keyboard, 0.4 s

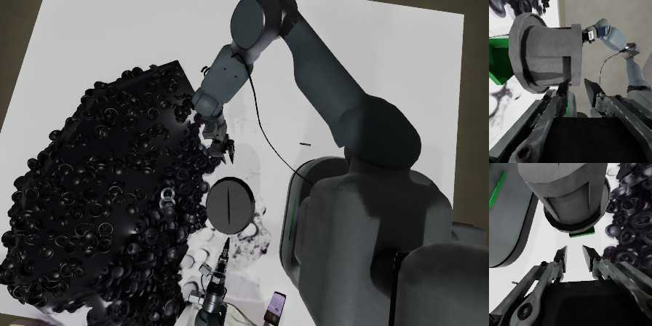R -66 985 120, 19 78 -59, -97 23 0, 31. L -63 931 -192, 24 3 97, 1 -100 3, 29. Camera 1187, 0 99 12, 100 0 0

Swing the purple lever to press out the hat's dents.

R> d14 r2 w18 k1 q5 j8 z4 L> a34 r42 s9 k9 e10 j9
